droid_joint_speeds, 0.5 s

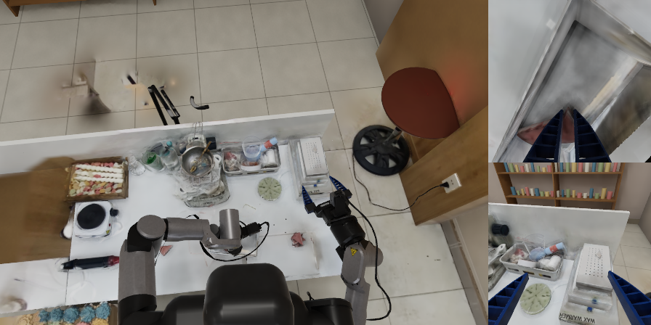R joints 10 -17 -24 -122 112 -47 47, 439 -304 258, 92 29 -26, 30 -95 0, 102. L joints -73 26 -92 -90 -114 -68 -110, 290 14 24, 1 0 -100, -92 -39 0, 13. Camera 77 -20 1347, 39 -2 -92, -5 -100 0

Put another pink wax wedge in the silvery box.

[0.00, 0.00, 0.00, 0.00, 0.00, 0.00, 0.00, 0.00, -0.01, 0.08, -0.07, -0.09, -0.01, 0.05, 0.28, 0.94]
